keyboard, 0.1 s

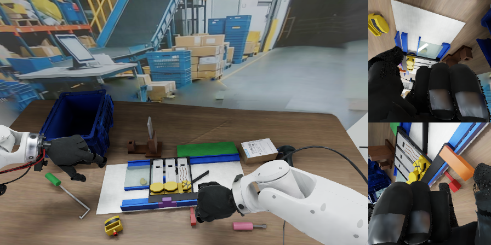R 78 602 250, 11 96 25, 99 -10 -8, 46, tips -26 -113 194, -20 -177 194, -19 -128 102, 4 -122 105, 16 -120 95. L -290 545 330, 38 86 -33, 65 0 76, 44, tips -27 107 196, -26 167 200, -21 118 118, -1 113 120, 10 115 110. Camera 684, 0 71 70, 100 1 0

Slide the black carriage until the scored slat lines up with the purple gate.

R> f14 x10 thumb 2 -1 0 index 1 2 0 L> a17 f5 i2 q1 j3 x1
